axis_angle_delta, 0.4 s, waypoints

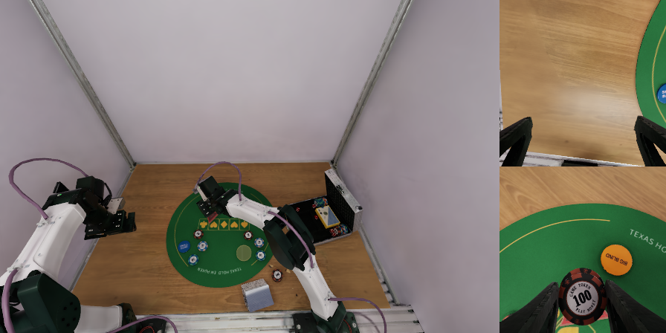R 420 114 87, 48 46 -75, 69 -72 0, 39. L 267 384 159, 16 3 -99, 17 -99 0, 88. Camera -64 -50 817, 69 -3 -72, -3 -100 1

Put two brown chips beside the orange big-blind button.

right position: 2.4 4.0 -2.8; rotation: -0.24 0.05 0.97 2.2; gripper: 3.6
left gripper: 8.8
